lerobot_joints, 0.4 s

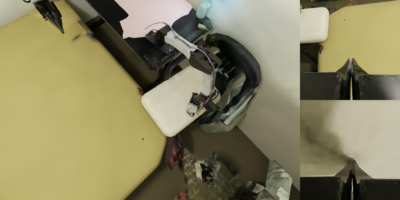R joints -100 165 106 -37 -1 63, -37 -781 89, 4 9 -100, -30 95 7, 0. L joints -144 114 85 14 -36 -7, -404 -49 518, -29 -94 -20, -96 30 -2, 0. Camera -538 -662 1111, 25 11 -96, 65 -76 8
{"right_j1.pos": -99.8, "right_j2.pos": 165.1, "right_j3.pos": 106.5, "right_j4.pos": -36.8, "right_j5.pos": -1.5, "right_j6.pos": 62.8, "right_grip.pos": 0, "left_j1.pos": -143.8, "left_j2.pos": 114.1, "left_j3.pos": 85.4, "left_j4.pos": 14.4, "left_j5.pos": -36.1, "left_j6.pos": -7.4, "left_grip.pos": 0}

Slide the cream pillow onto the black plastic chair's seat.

{"right_j1.pos": -93.6, "right_j2.pos": 169.2, "right_j3.pos": 107.6, "right_j4.pos": -32.9, "right_j5.pos": -4.1, "right_j6.pos": 70.1, "right_grip.pos": 0, "left_j1.pos": -143.8, "left_j2.pos": 114.1, "left_j3.pos": 85.4, "left_j4.pos": 14.4, "left_j5.pos": -36.1, "left_j6.pos": -7.4, "left_grip.pos": 0}
